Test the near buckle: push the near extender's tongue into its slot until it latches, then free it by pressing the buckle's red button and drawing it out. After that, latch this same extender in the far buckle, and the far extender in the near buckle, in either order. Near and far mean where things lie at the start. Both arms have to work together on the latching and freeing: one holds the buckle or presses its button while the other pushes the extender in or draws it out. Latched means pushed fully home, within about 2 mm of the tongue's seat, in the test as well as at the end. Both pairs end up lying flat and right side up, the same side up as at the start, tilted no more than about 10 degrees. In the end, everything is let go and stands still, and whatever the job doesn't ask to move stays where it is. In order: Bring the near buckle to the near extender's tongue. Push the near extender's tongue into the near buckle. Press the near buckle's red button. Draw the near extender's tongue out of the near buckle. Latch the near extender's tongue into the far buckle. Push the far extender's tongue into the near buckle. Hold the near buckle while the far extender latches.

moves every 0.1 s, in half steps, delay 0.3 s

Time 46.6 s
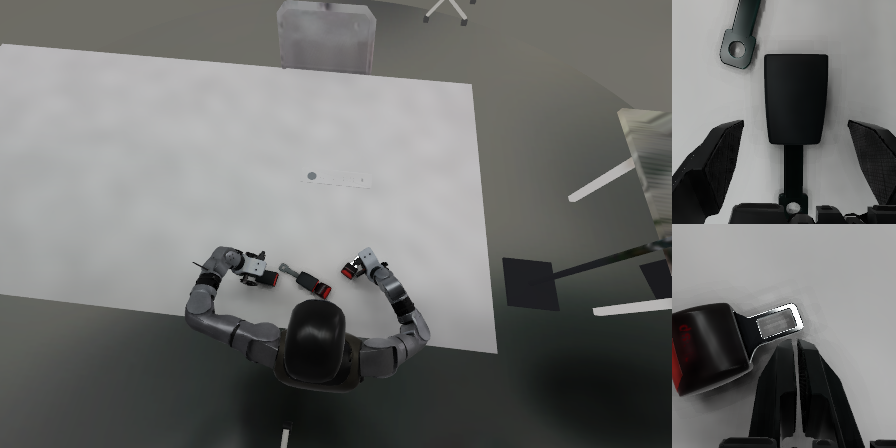C567 R527763323467577555585499552002e559723260 L437754309541591489476499403070e415694273

R459510527
R456510521
R451510509
R448510502
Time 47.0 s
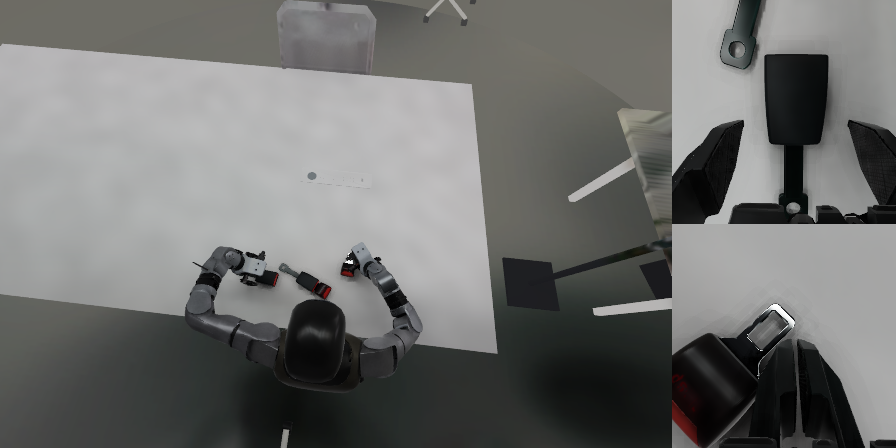C567 R520764329466576555585500553002e553724266 L437754309541591489476499403070e415694273

R450506495
R453500491
R469476491499498498510
R479452493500498500510
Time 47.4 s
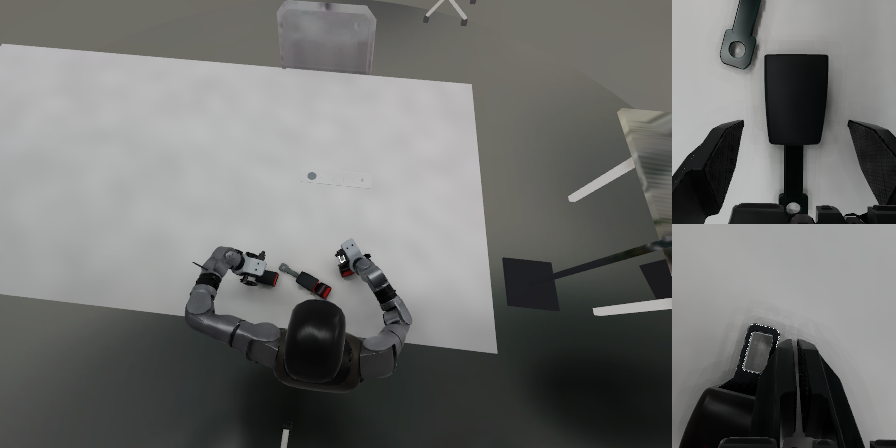C567 R512765331466576555585500552002e548726270 L437754309541591489476499403070e415694273

R493446478507498506540
R501454461512496511538
R504470448517496514540
R503480451520496513521
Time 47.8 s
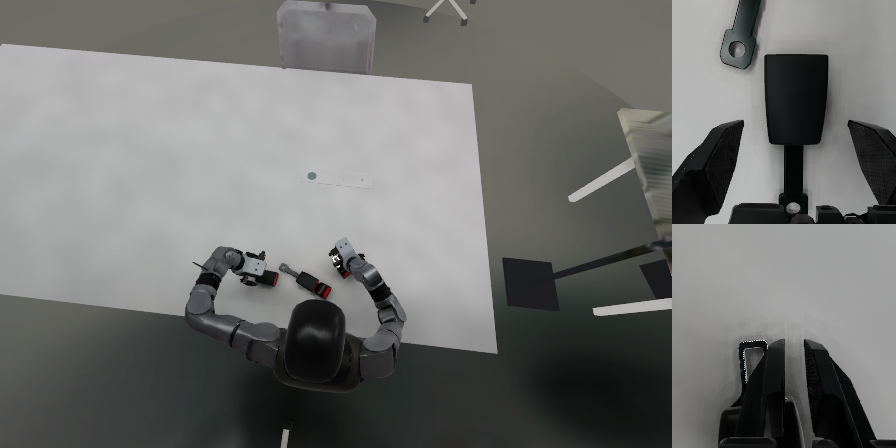C567 R508760330468577556586498552018e545727271 L437754309541591489476499403070e415694273

R495484458520496513509
R495484468518496510500
R496488474514496509500
R493494484509498506500
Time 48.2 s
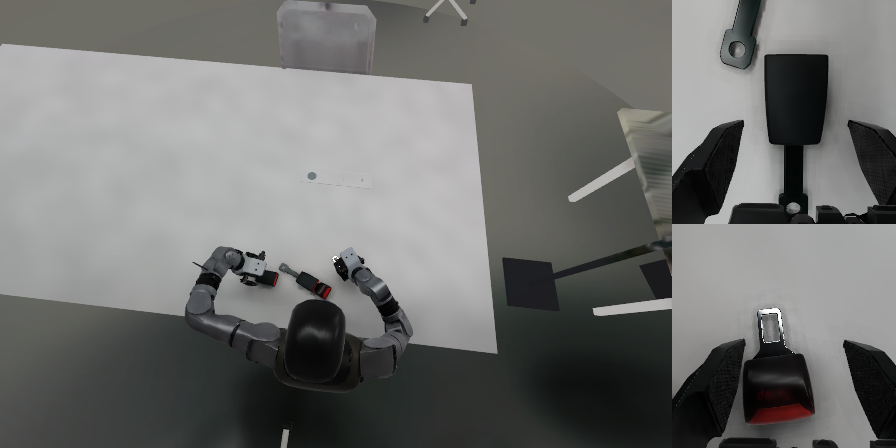C567 R511756322463570562586500552064e550729261 L437754309541591489476499403070e415694273

R493496484507498506508
R494500482505498505508
R496502481505496503500
R496500483505496503500
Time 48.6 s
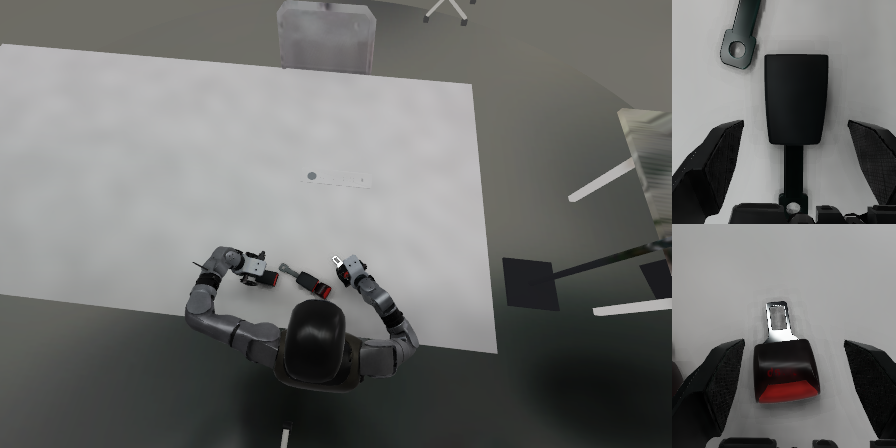C567 R511754318460562567586499551068e553730254 L437754309541591489476499403070e415694273

R494500482503498503500
R494500480503498505500
R495502485
R494502488
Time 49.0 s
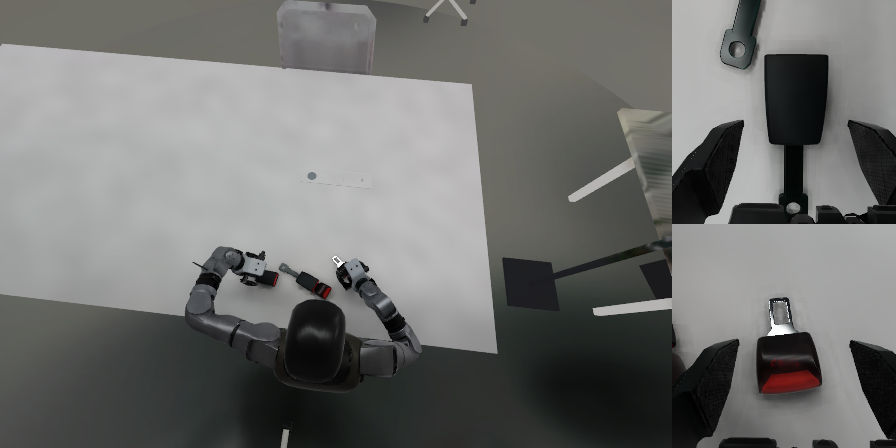C567 R512754316459560569586499552072e554730250 L437754309541591489476499403070e415694273

R494502492
R494504490
R494506490
R494506492
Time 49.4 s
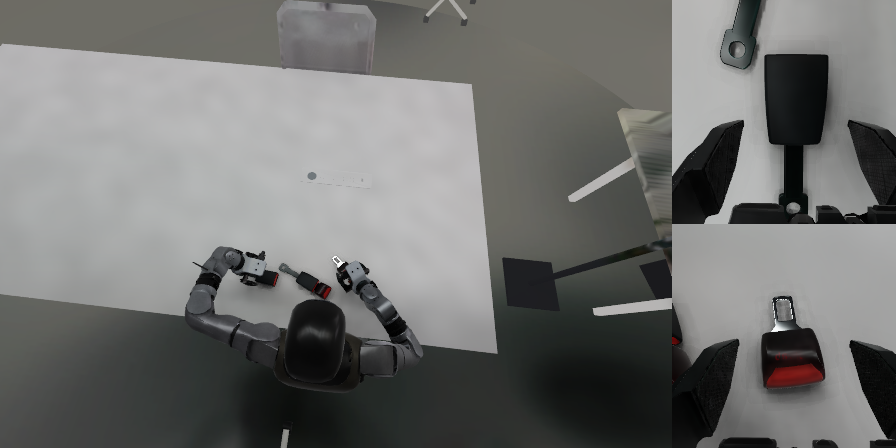C567 R512754315458558570586500552072e555729248 L437754309541591489476499403070e415694273

R495504495
R497502495
R497502497
hold
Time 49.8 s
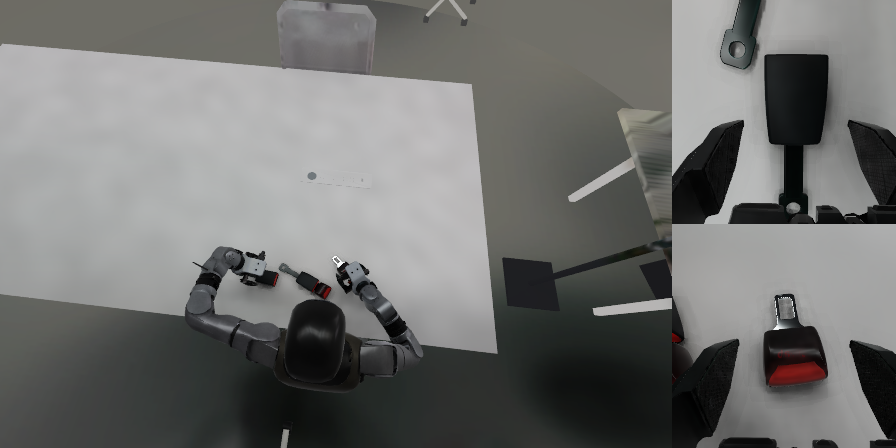C567 R512754315458558570585500552072e555730248 L437754310541591489476499403070e415694273

hold
hold
hold
R501500502502492500500 L507506497
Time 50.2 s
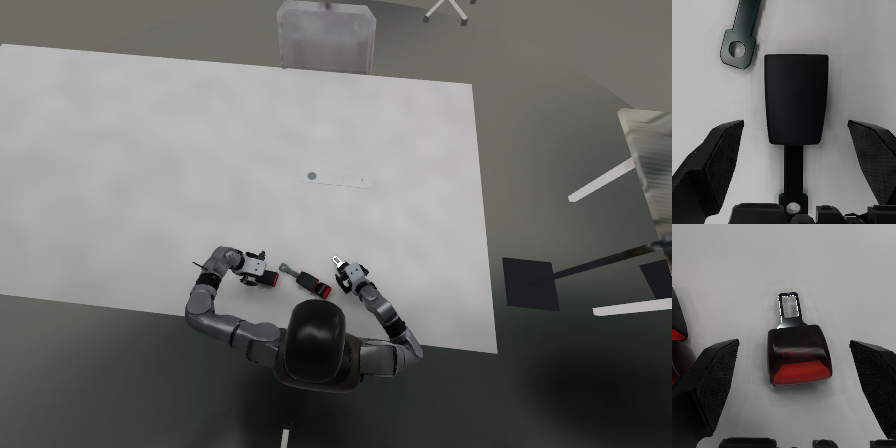C567 R511754314457558569585500553072e555729248 L437754310541591489476499403070e415694273

R503500505502486500500 L511514496
R505506505500480500500 L516530493
R503508507500480500500 L515546489
R503524507500488500500 L512550491
R503536507 L506546493
R500544508 L501534496
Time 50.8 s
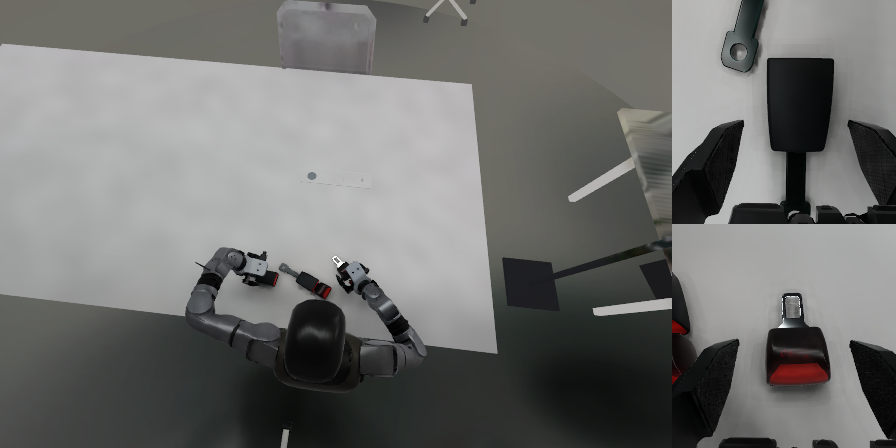C567 R512755315450558564579501561072e557728248 L439757309541591490476500403070e416696273

R499546506 L497522495
R501536502 L497514495
R504524501 L499510494
R504510501500500498460 L501508494498502500460
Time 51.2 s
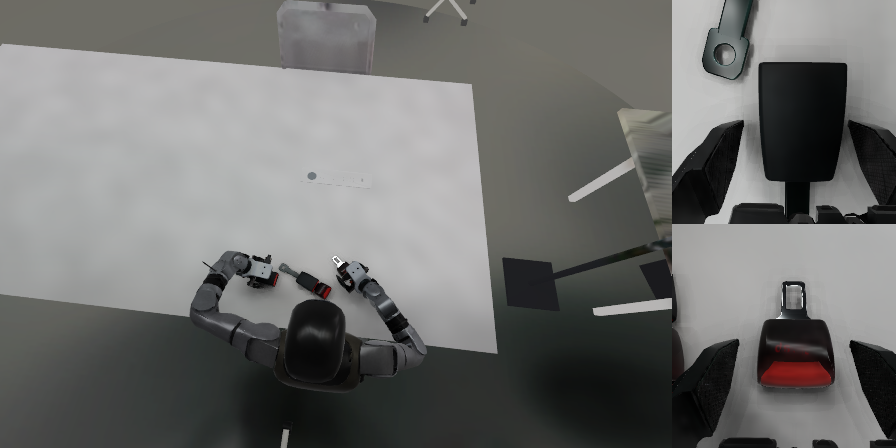C567 R511762316448557563578501563072e557728249 L441763309541591490476500403070e416699274

R502504500500500500460 L501506494498502500460
R502502500500500500460 L499506494498502501460
R502500500500500500460 L501506494498502501460
R502502500500500500460 L499506494498502501460
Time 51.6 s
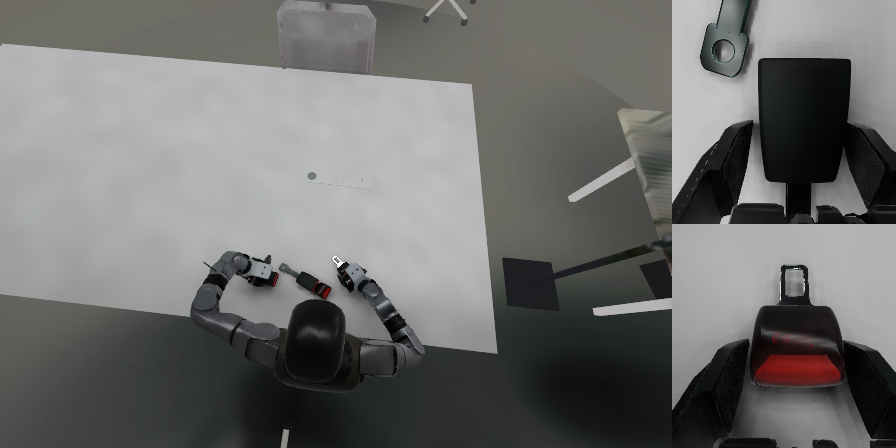C567 R511764316449558563578500563051e556729249 L441763309541590490476500403049e416699274

R502502500500500500460 L499504496498500500460
R502492500 L501492496
R502482500499498498490 L501480494
R499478504498486500490 L501456496
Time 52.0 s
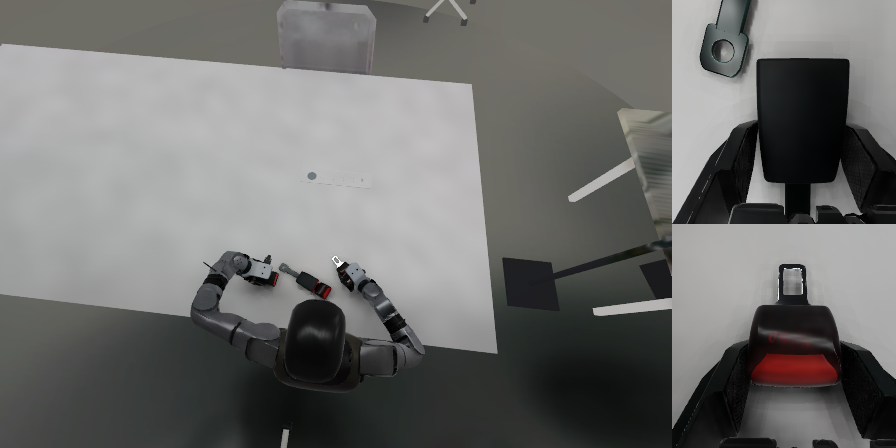C567 R511764316448557563578500563051e556729249 L441763309541590490476500403049e416699274

R495474513501476502490 L503432503
R494480517501466502490 L530432521
R494490517501462502490 L554446533
R494496515500464502490 L570468543
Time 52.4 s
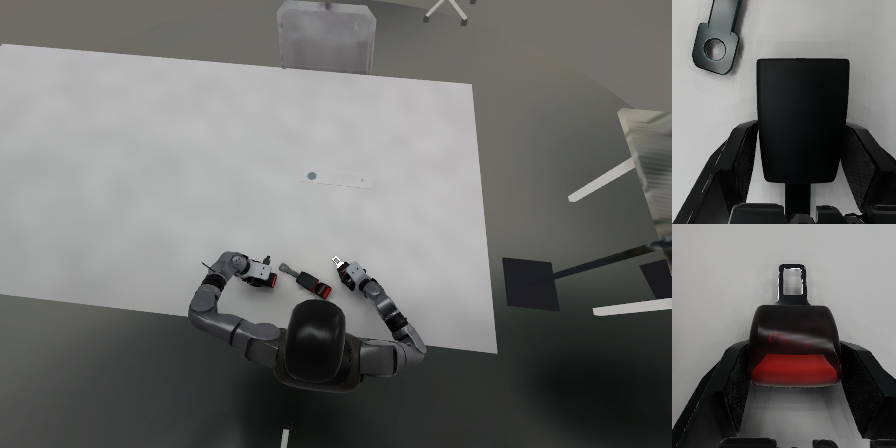C567 R512762316445559559573499568051e557727251 L439759308540591488476497403049e416697274

R499500514500468500490 L574482546
R501498513502472500490 L568488544502500500490
R501498515502472500490 L563488545
R501496515502472500490 L565488548
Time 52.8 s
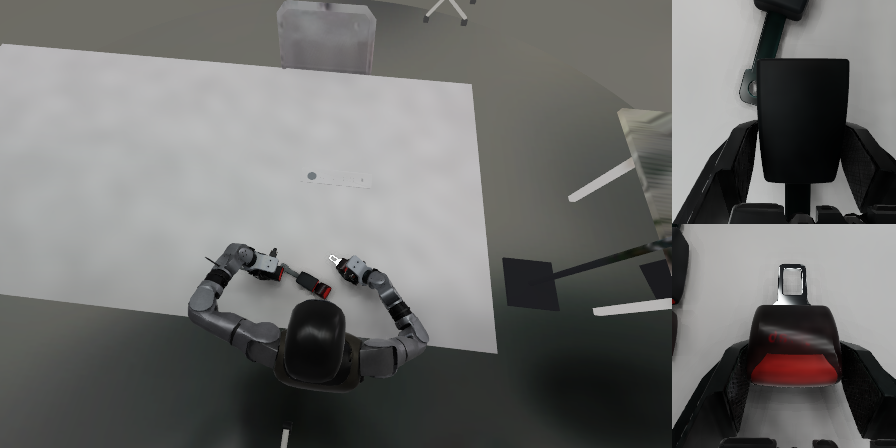C567 R510761319433558547558501581051e558724257 L449753312541590488475498403049e417695276

R498494516502474500490 L561490547
R497498514502476500490 L559490548504500501490
R492502515502478500490 L562490549
R492504515502480500490 L561488549
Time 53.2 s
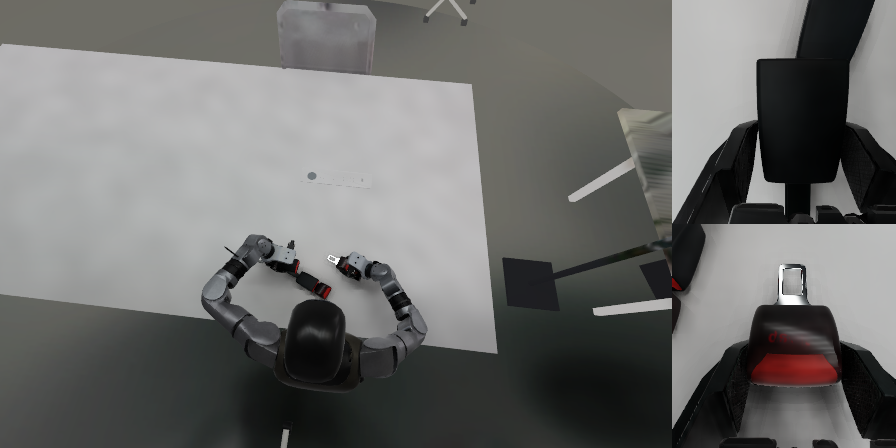C567 R510762321426558534543502590051e557722263 L462753319541590486474497404049e423699284

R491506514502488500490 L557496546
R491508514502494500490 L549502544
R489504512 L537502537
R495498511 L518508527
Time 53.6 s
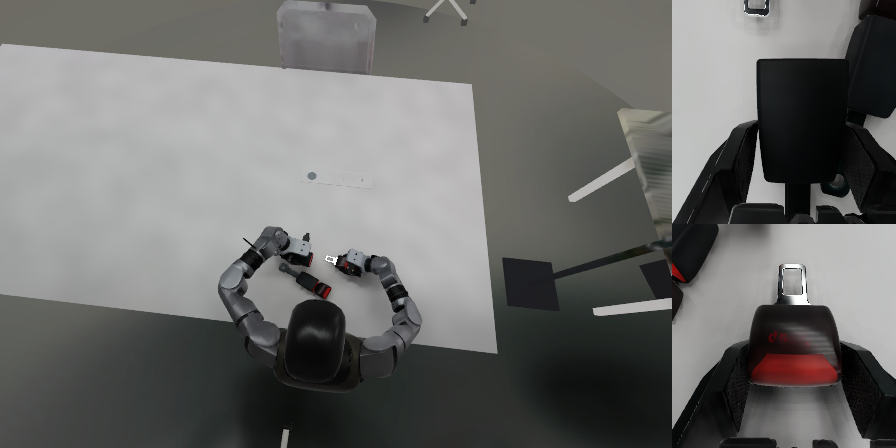C567 R508763322422558524531502595051e554722269 L474754325541590486473497404049e432702292

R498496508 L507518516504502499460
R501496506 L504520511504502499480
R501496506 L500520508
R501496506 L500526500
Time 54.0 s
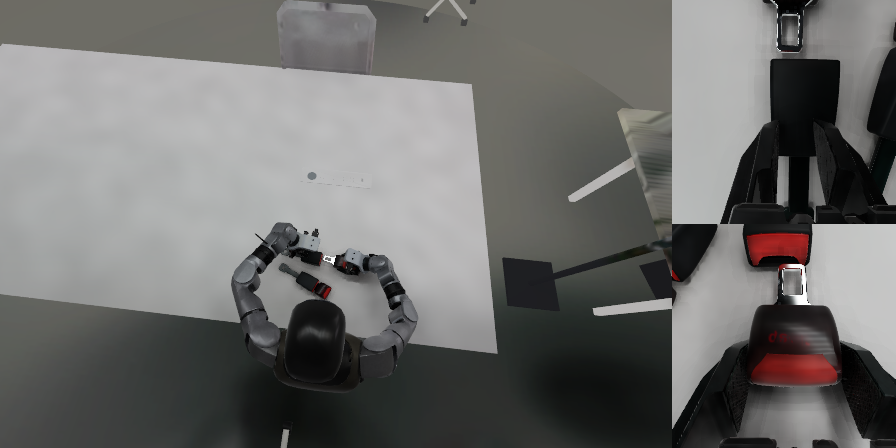C567 R507764323421558522529502596051e552722270 L480757329540590486474497403011e440704295

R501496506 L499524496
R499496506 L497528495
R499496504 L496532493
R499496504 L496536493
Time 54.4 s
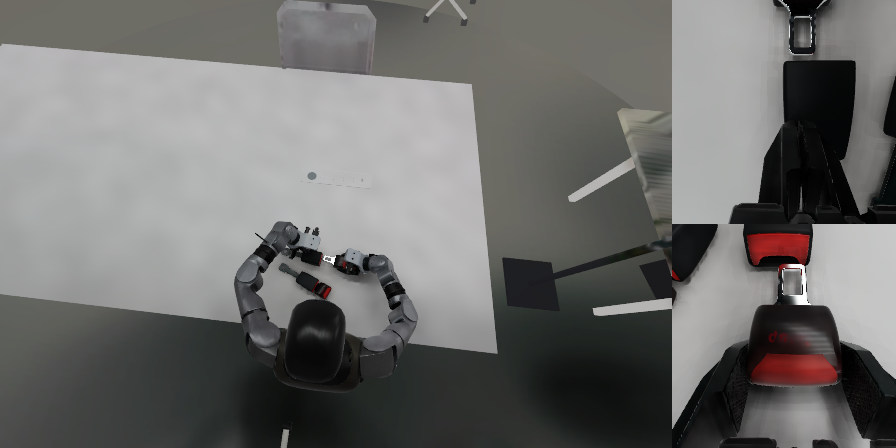C567 R507764323421558522528502596051e552722271 L480757332543589488473501404000e441705296

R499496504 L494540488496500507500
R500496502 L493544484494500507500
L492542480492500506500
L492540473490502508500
